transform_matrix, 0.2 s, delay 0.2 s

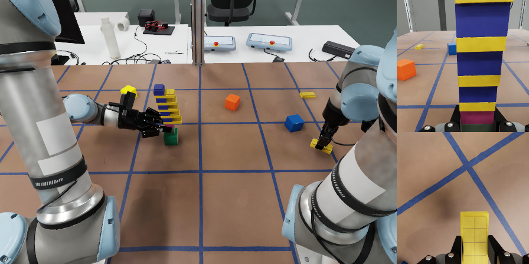R 364 -400 87, 0 0 -100, -84 54 0, 31. L 459 110 80, 1 -96 -26, -100 -1 -1, 32. Camera -138 6 668, 69 0 -72, -1 -100 -1
right matrix: -0.537 -0.844 0.001 0.364 -0.844 0.537 0.002 -0.400 -0.002 0.000 -1.000 0.087; gripper: 0.031
left matrix: -0.004 -1.000 0.009 0.459 -0.264 -0.008 -0.965 0.110 0.965 -0.006 -0.264 0.080; gripper: 0.032

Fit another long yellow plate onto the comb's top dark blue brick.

right matrix: -0.386 -0.922 0.000 0.387 -0.922 0.386 -0.003 -0.266 0.003 -0.002 -1.000 0.181; gripper: 0.000
left matrix: -0.003 -1.000 0.009 0.459 -0.263 -0.008 -0.965 0.110 0.965 -0.005 -0.263 0.080; gripper: 0.000
